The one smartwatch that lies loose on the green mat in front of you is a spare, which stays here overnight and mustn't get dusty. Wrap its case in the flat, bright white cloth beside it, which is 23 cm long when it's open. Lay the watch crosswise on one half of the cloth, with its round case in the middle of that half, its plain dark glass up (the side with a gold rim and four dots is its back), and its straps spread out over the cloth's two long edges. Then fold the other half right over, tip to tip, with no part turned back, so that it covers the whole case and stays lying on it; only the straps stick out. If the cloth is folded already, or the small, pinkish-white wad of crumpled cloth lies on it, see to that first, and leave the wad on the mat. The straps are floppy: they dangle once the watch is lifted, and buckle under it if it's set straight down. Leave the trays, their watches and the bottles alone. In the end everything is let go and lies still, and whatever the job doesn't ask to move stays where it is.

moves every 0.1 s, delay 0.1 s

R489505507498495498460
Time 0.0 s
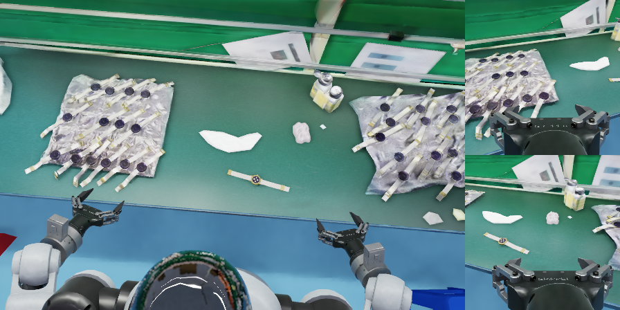C569 R577772307483561577598503520103e564728166 L411770322528560575594500465102e397719175

R478509514495491496460
R471510519495488494460
R468510520495487494463e552502524
R473509517495490496475e553495524
R473509516495489495486
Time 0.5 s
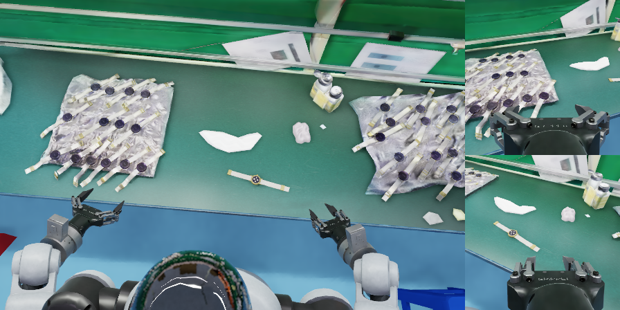C569 R566777314477569569594497534045e580728174 L411770322528560575594500465102e397719175

R471512516494488494500e600449553
R474514512494488494500
R475514512494488494500
R473513516494488494500e557463581
R478511515495488493500e543467577
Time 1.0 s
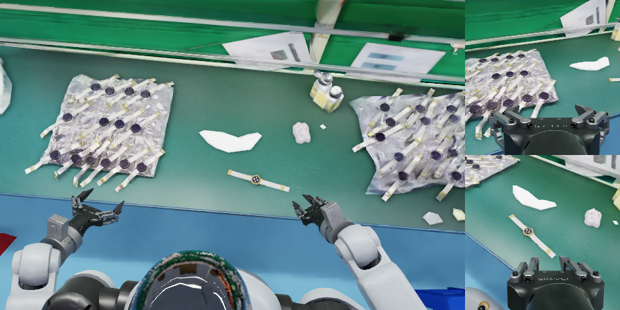C569 R552783322471577557586494551037e615712200 L411770322528560575594500465102e397719175

R479511515495489493500
R475512518495489494500
R478511518495489494500e513477578
R476513521494487492500e508470592
R474515525493485490500e501460608
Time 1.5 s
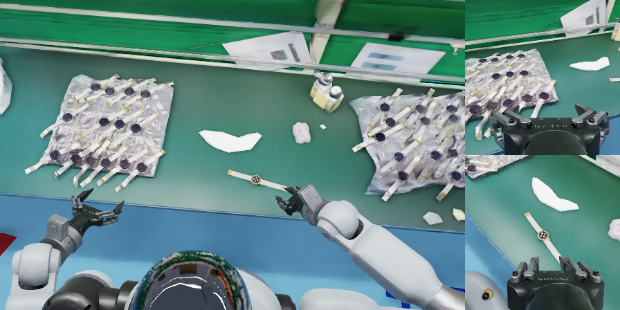C569 R540787327467582547576494564037e627702232 L411770322528560575594500465102e397719175

R477515525493485489500e495459607
R477517529492483487500e485451616
R479518532492482485500e474445620
R486516531494484485500e469448605
R488514533495485486500e461453590
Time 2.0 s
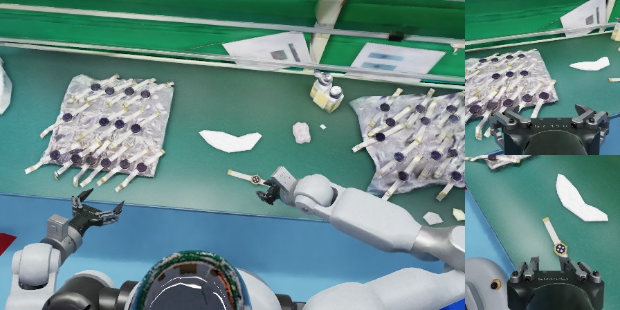C569 R524793334466589530562497579037e622694267 L411770322528560575594500465102e397719175

R483511529496487490500
R480511519496490494500
R479510517496491494500e461482545
R481510517496491494500e459481542
R482507518497491495500
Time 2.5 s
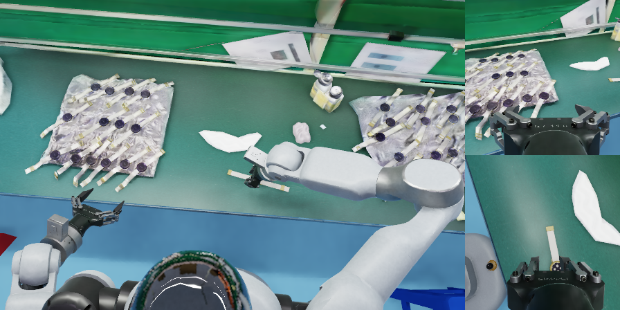C569 R514799344475595516543496590037e604680298 L411770322528560575594500465102e397719175

R488507514497494496500
R490506511498496497500
R492505509499496498500e471482519
R493504507498496498500e471477518
R498502508499497497500
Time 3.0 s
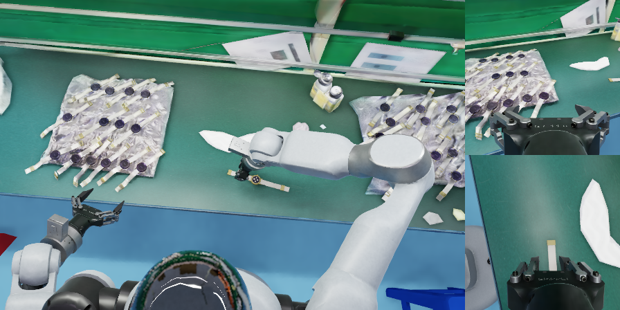C569 R507802349478597508533499595037e588674310 L411770322528560575594500465102e397719175

R497502506500498498500
R496502503e480485509
R496502503499498499500e475481510
R499501506499497498500
R498502505
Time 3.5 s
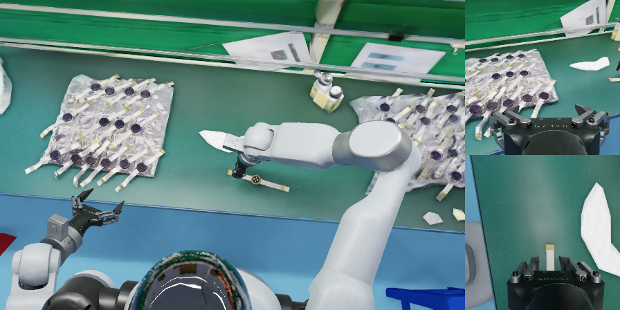C569 R505803350480598507530500595037e579668314 L411770322528560575594500465102e397719175

R498501504e488493504
Re491493503
R502500501
hold
hold
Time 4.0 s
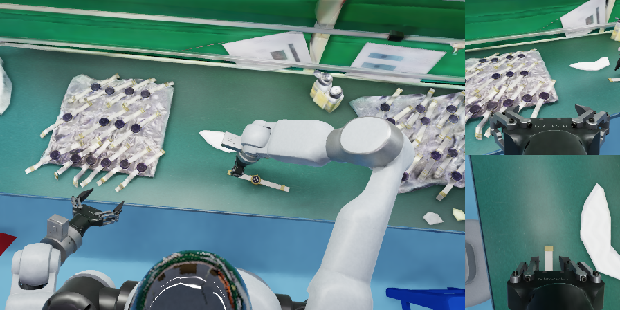C569 R504804351480598506529500596037e574667316 L411770322528560575594500465102e397719175

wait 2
R498508501
R497515501
R498518500
R499511500e489502504
R499508501e489499504
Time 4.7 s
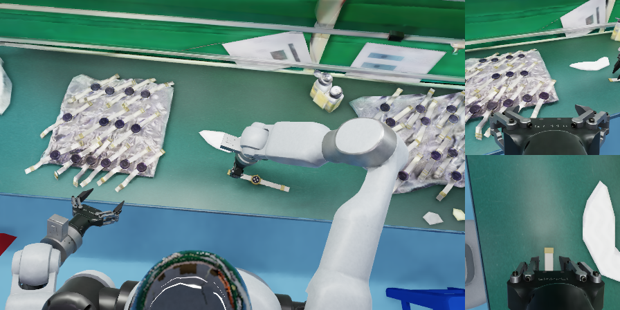C569 R503808351480598506529500596037e573669317 L411770322528560575594500465102e397719175

R500508502
R500508501
R499508499
R499507500
R500507500
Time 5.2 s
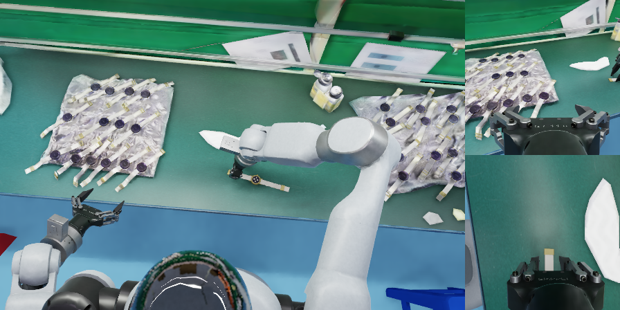C569 R503812352480598506529500596037e570670318 L411770322528560575594500465102e397719175

R500506500
R500506500
R500504500500500499464
R500503500500500499464
R499503497500500500476
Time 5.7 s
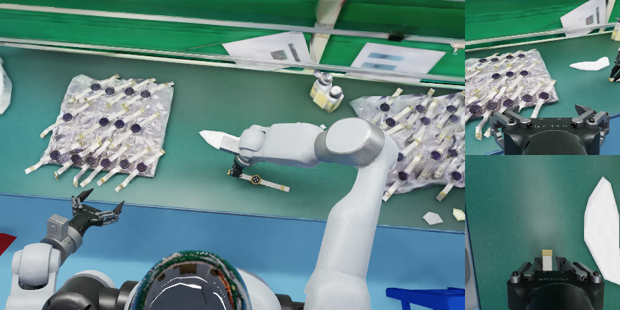C569 R503813353481598507529499596017e569672318 L411770322528560575594500465102e397719175

R500502497500500500485
R500502497499500500485
R500502497499500500485
R500502497
R500502497
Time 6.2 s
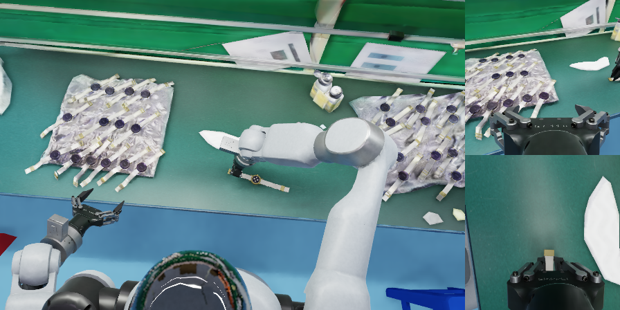C569 R503814353481598507529499596017e570672318 L411770322528560575594500465102e397719175

R500502497
R500502497
R500502497
R500502497
R500502497
R500502497
R500502497
R500502497
R500502497
R500502497
R500502497
R504488496501500505490
R508474494503500510490
R515463497504500513490
R516460497504500514490
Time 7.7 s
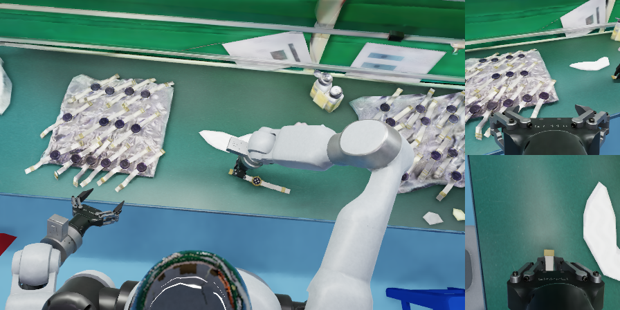C569 R505806351469594510529500596017e581668312 L411770322528560575594500465102e397719175

R523459494505500515490
R527457492506500517490e563491451
R531457490505501518490e564498443
R531456491505502518490
R530455493506501518490
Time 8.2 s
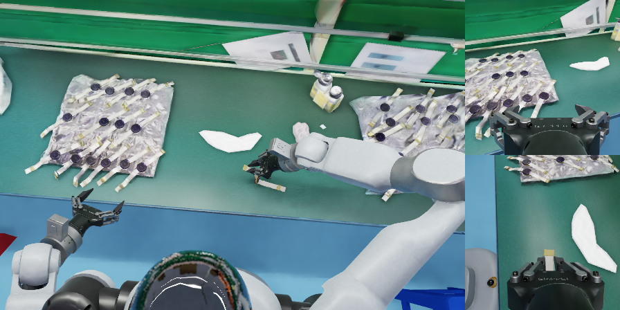C569 R518785347442580517529500596017e608664290 L411770322528560575594500465102e397719175

R529455493506501518490
R525453495506501518490e535513440
R521450497506501518490e529517443
R516450503507501518490
R514454507507501518490
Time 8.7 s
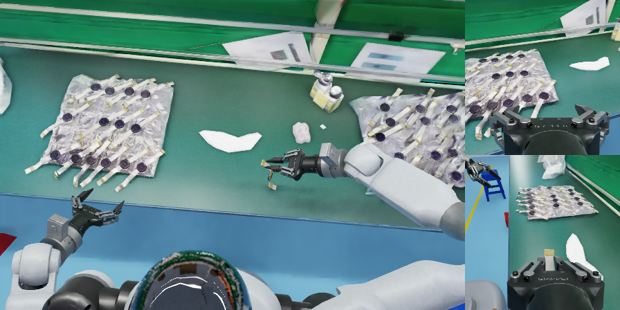C569 R528764343421557522528501596017e624667266 L411770322528560575594500465102e397719175

R508470522506509511490
R504487535504516504490
R498493521502510502490
R496497520501508501490e500509502
R495500531502512501490e499511508
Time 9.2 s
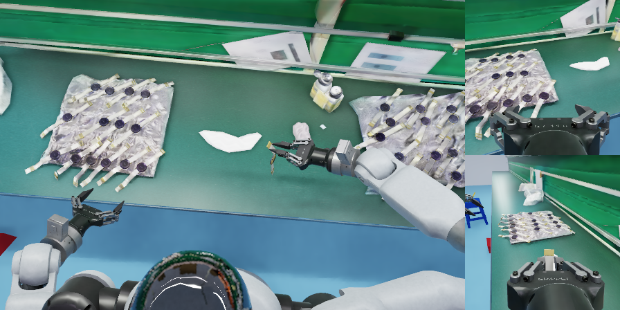C569 R530753354419544539543499590017e626670260 L411770322528560575594500465102e397719175

R494499530502511502490
R493501529502511502490
R494501535502513501490
R493500529502511501490
R493499529502510501490e495510515
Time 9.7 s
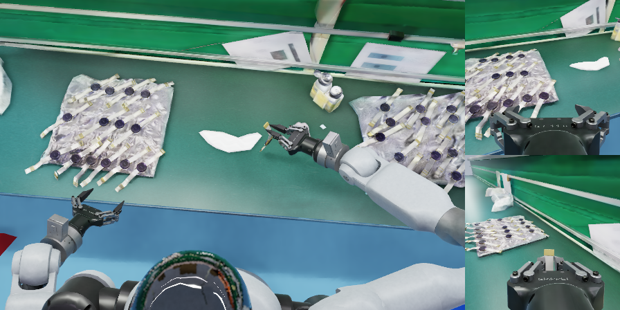C569 R528754371430540558563497578017e625673266 L411770322528560575594500465102e397719175

R494500533502512502490e494514517
R494500531502511502490
R494501531502511501490
R495500535503513501490
R493499531503511501490
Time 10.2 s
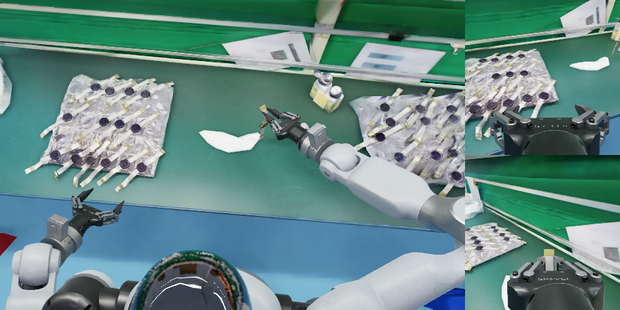C569 R526755389445536576580496560017e620679277 L411770322528560575594500465102e397719175

R493500530502511502490
R494499535502513502490e485519522
R493499531502511501490e486519520
R494500532502511502490
R495500536503513502490
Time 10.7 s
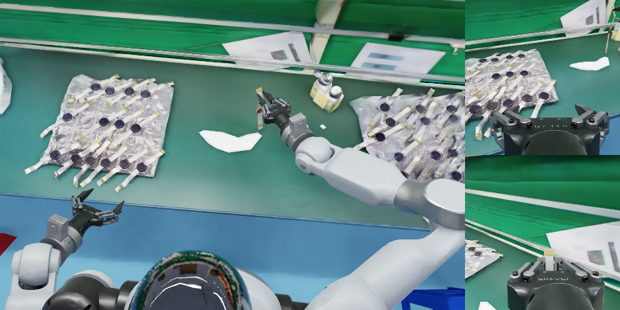C569 R524756403460533586590497543017e613685287 L411770322528560575594500465102e397719175

R494499532503511501490
R493499532502511501490
R496499536502514501490e474522523
R493498533503512501490e475523520
R494500531502511502490
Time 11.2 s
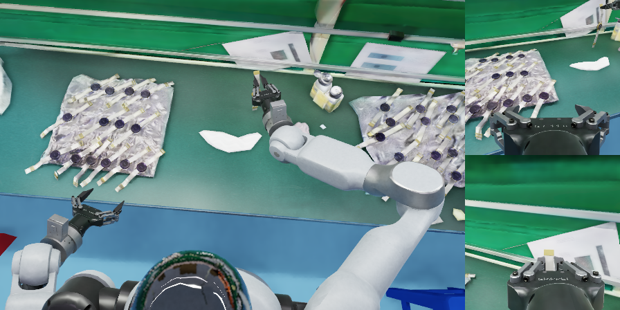C569 R521757419480529594598497521017e601693299 L411770322528560575594500465102e397719175

R497499530502511502490
R496497528503509501490
R498498522502507501490
R499499518501507501490
R499497515501506500490
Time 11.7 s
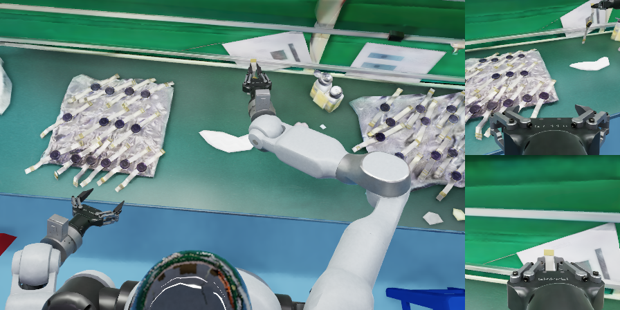C569 R520758431495527596600499505017e589700307 L411770322528560575594500465102e397719175

R498497512501504500490e488510504
R500497511501503501490e491509502
R501499509501503501490
R500498508
R499497507501502500490
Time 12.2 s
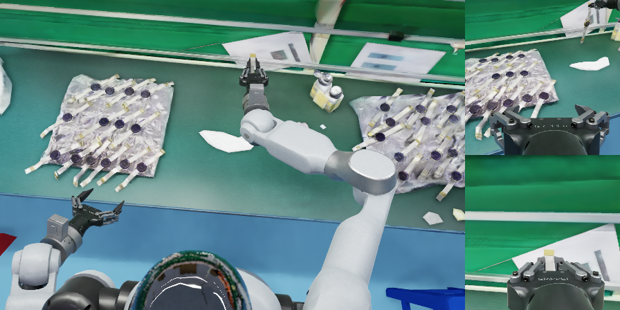C569 R519758436501526597600499499017e583703309 L411770322528560575594500465102e397719175

R500497508501503500490
R499497507
R499497505
R501497503
R500498502
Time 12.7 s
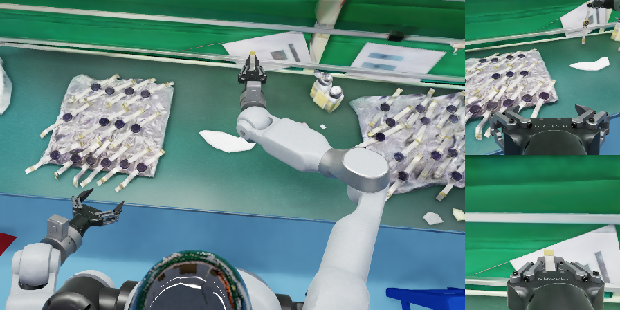C569 R519758438504525597600499496017e580704310 L411770322528560575594500465102e397719175

R500498501
R499497501
R499497501
R499497501
R499498501
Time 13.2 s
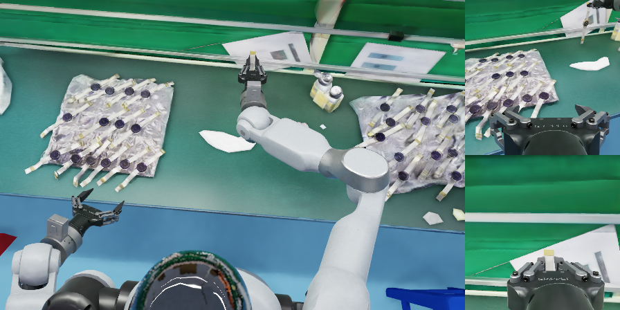C569 R519758438504525597600499496017e580704310 L411770322528560575594500465102e397719175

R499498501
hold
hold
hold
hold
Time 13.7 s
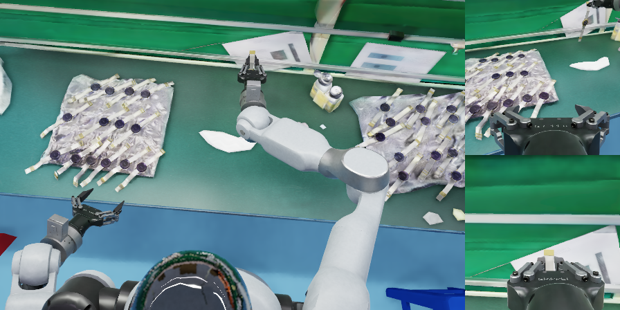C569 R519758439504525597600499496017e580704311 L411770322528560575594500465102e397719175

hold
hold
hold
hold
hold
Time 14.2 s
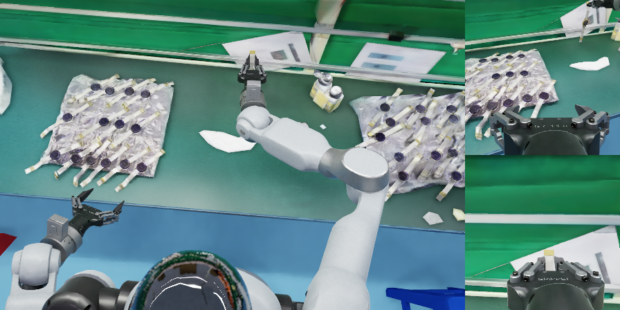C569 R519758439504525597600499496017e580704311 L411770322528560575594500465102e397719175

hold
hold
hold
hold
hold
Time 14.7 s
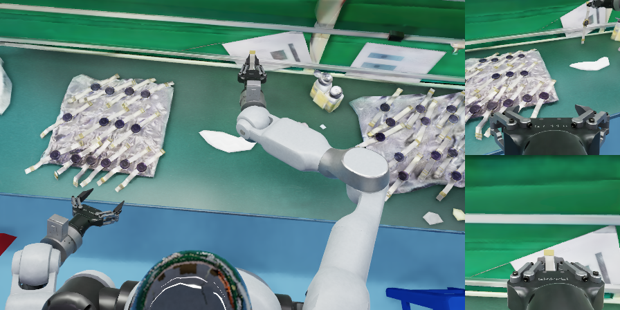C569 R519758439504525597600499496017e580704311 L411770322528560575594500465102e397719175

hold
hold
hold
hold
hold
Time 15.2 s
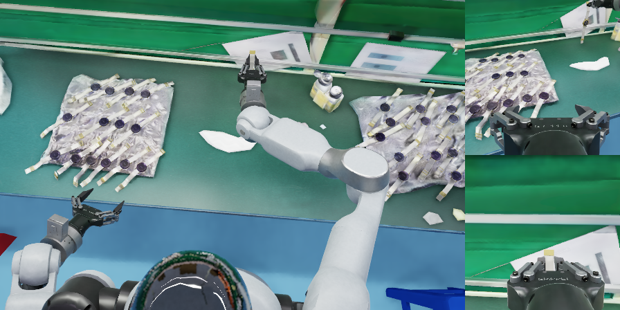C569 R519758439504525597600499496017e580704311 L411770322528560575594500465102e397719175

hold
hold
hold
hold
hold
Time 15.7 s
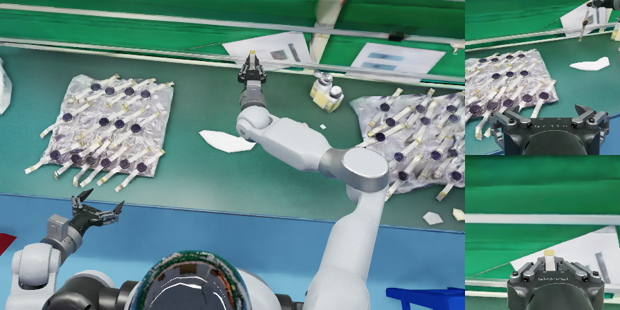C569 R519758439504525597600499496017e580704311 L411770322528560575594500465102e397719175

hold
hold
hold
hold
hold
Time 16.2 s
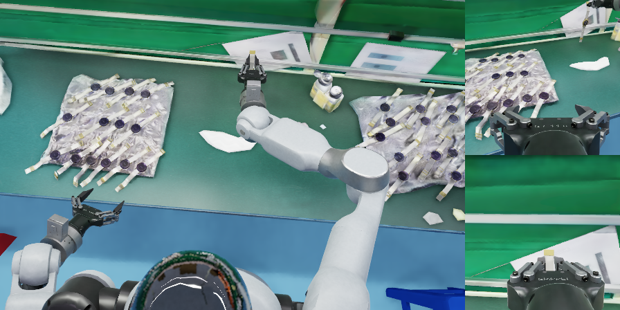C569 R519758439504525597600499496017e580704310 L411770322528560575594500465102e397719175

hold
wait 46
R500506487
R499511475
R498516466
R497514464
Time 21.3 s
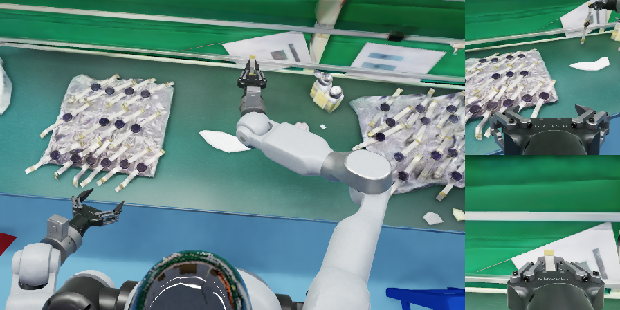C569 R519759433504524597600500496017e582705309 L411770322528560575594500465102e397719175

R497511463e515513486
R497511463e514516485
R497515463
R497515464
R497519466
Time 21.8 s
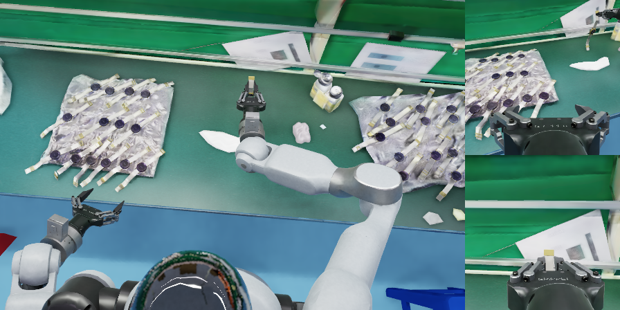C569 R518764416504524597600499496017e588710303 L411770322528560575594500465102e397719175

R498524469
R498527470e503521487
R499527470e503522485
R500528470
R500526471
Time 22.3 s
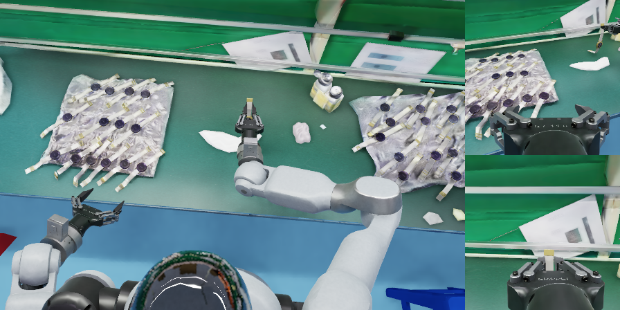C569 R517775401504524597600500496017e591717298 L411770322528560575594500465102e397719175

R500523472
R499520473
R499514475e503517485
R499512476e504517483
R501514476
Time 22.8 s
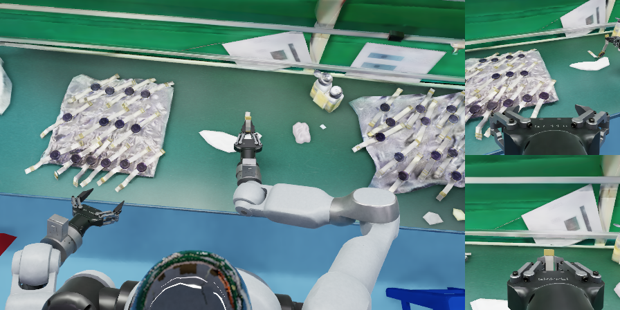C569 R516784387504524597600499496017e592724292 L411770322528560575594500465102e397719175

R500514477
R500510485
R501511488e501512488
R501510489e500514486
R501514487
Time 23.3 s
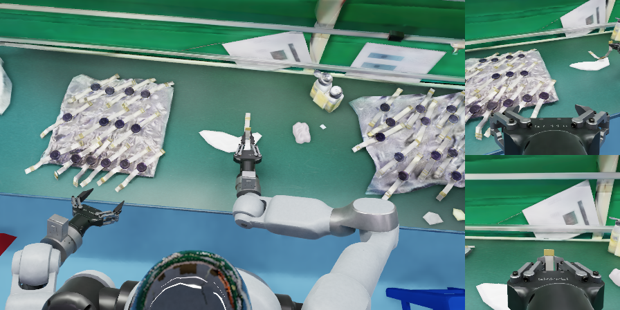C569 R516788381504524597600500496017e592728288 L411770322528560575594500465102e397719175

R502508493
R502507495
R502508495
R501509494e499511489
R500507495e499512488
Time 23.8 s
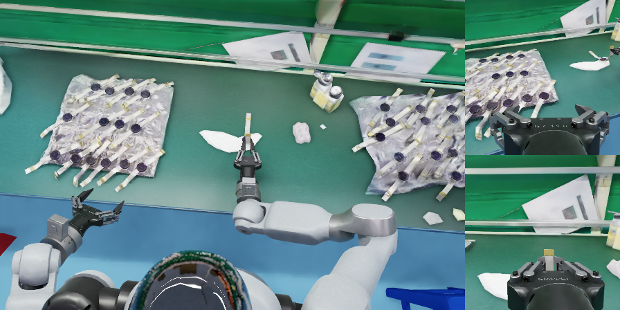C569 R516791378504524597600500496017e592732285 L411770322528560575594500465102e397719175

R501508495
R502507496
R502506496
R501505497
R501504498e499506493
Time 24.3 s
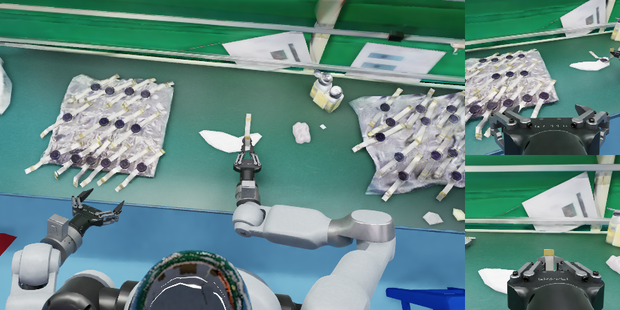C569 R516794376504525597600500496017e592734282 L411770322528560575594500465102e397719175

R500502498e499506494
R501502498
R502501499
R502501499
hold
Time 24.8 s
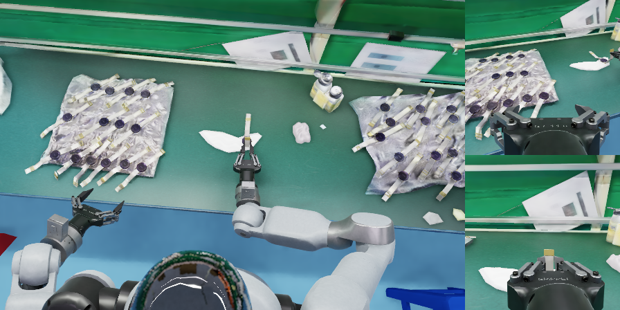C569 R516794376504525597600500496017e592735281 L411770322528560575594500465102e397719175

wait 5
R498500500
R497501501
R496501501
R495501501
R497500500500501501520e497506495
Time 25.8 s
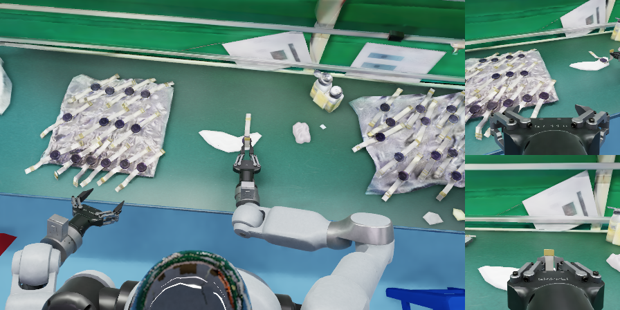C569 R515795376504525597600499496017e592736280 L411770322528560575594500465102e397719175

R498500500500501501520e498506495
R499501500500500501517
R498500501500499500506
hold
hold
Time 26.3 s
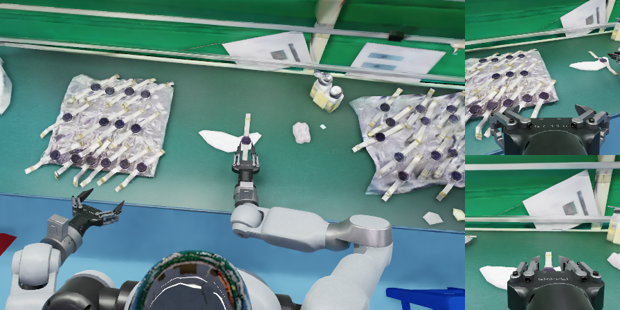C569 R515795376504525597600500496035e591737279 L411770322528560575594500465102e397719175

hold
R497491491494500500500
R494483483488500500500
R479483492485499502494
R468492504483499503494e487504509
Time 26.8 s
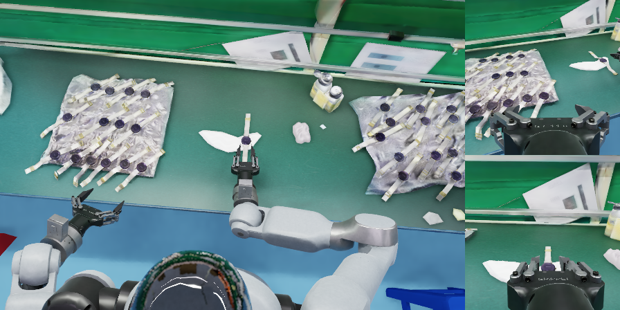C569 R514793372505537593600498495035e592735280 L411770322528560575594500465102e397719175

R464498514485499502500e476511512
R465504515487499502500
R472506514489499501500
R473504516489500501500
R470506517488500501500e467506516
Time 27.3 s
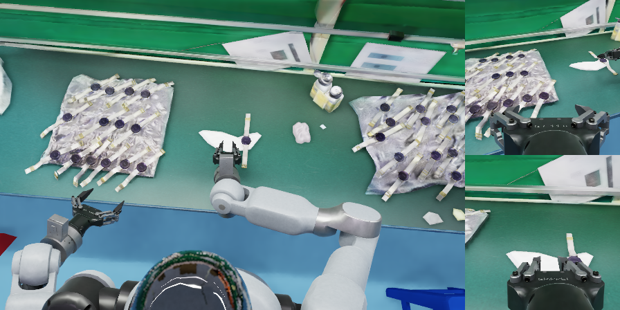C569 R498796376502561579600499498031e582737287 L411770322528560575594500465102e397719175

R473504517490500501500e468506514
R475506515489500501500
R476508513489500500500
R478503514492500500500
R484504511493500500500
